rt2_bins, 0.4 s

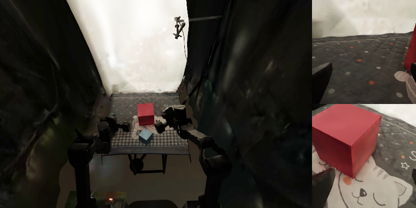R 486 -93 108, 71 47 -52, 58 -81 5, 85. L 536 171 60, 93 -32 -15, -32 -95 5, 86. Camera -87 -28 886, 66 -3 -75, -4 -100 0

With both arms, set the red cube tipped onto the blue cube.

0 162 122 108 155 103 111 2 128 128 128 128 128 128 1
